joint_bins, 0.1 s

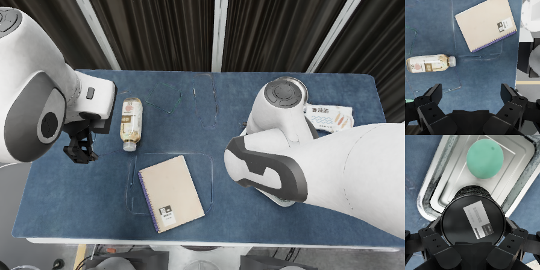R joints 18 -1 -1 -156 0 155 69, 386 -130 85, 0 0 -100, -99 12 0, 81. L joints 0 -40 0 -154 0 112 45, 326 250 293, -3 0 -100, -100 0 3, 85. Camera 122 3 854, 36 2 -93, 5 -100 -1

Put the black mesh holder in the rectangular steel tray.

128 126 128 128 128 126 128 255 128 128 128 128 128 128 128 255
